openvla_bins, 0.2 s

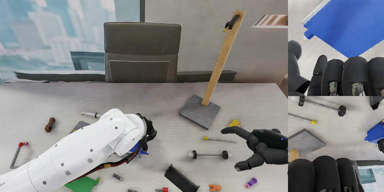R 279 169 516, -64 60 48, -5 59 -80, 92, tips -65 -86 195, -56 -215 199, -19 -117 104, -9 -115 98, 5 -116 88. L 4 180 655, 14 87 48, 14 -49 86, 31, tips -23 135 201, -16 170 194, -13 122 113, 1 121 103, 13 122 90. Camera 695, 0 -69 -73

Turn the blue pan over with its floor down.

128 128 128 128 128 128 242 128 128 128 128 128 128 128 128 128 128 128 128 128 128 128 129 130 131 128 128 128 84 128 128 128 128 128 128 128 128 128 128 128 128 128 128 128
